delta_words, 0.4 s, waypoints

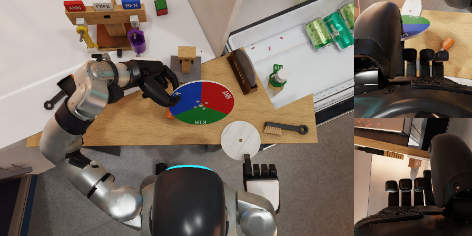R 203 866 26, -45 50 74, -14 -86 50, 33, tips -65 75 186, -70 126 191, -56 85 122, -74 95 116, -93 101 109. L 5 686 178, 86 36 -37, -14 -54 -83, 4, tips -23 -83 190, -25 -110 194, -29 -83 134, -49 -87 131, -70 -93 128. Camera 878, 0 98 18, 100 0 0

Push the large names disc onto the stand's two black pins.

R right 0 tipaway 0 close 2t500500500i500500500 L left 1 up 2 away 38 tipaway 13 cw 2 tipleft 16 close 4
